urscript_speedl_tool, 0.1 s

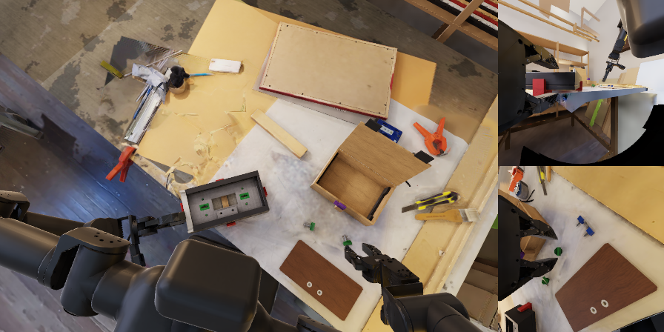R 349 901 -7, -5 92 39, -99 0 -13, 49. L -203 918 97, 97 0 24, 0 100 0, 65. Camera 957, 1 96 29, 100 -1 0

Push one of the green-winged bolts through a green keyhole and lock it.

speedl(in_tool([0.000, 0.000, 0.000, 0.00, 0.00, 0.00]), a=5) # right
rq_move(141) # right
speedl(in_tool([-0.001, 0.001, -0.044, 0.00, 0.00, 0.00]), a=5) # left
rq_move(98) # left
